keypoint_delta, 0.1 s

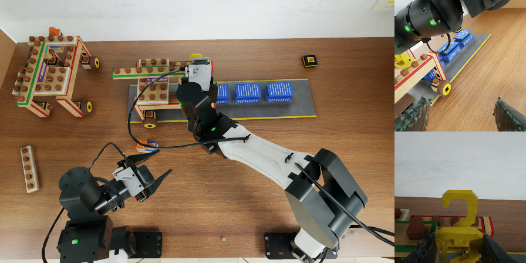R -9 567 397, -4 24 97, 100 1 4, 36. L -95 561 134, 77 22 59, 55 22 -80, 53. Camera 785, -1 93 36, 100 1 0

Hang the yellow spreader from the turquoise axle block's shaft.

R499519494537507500465506497 L500500500502501497497499504
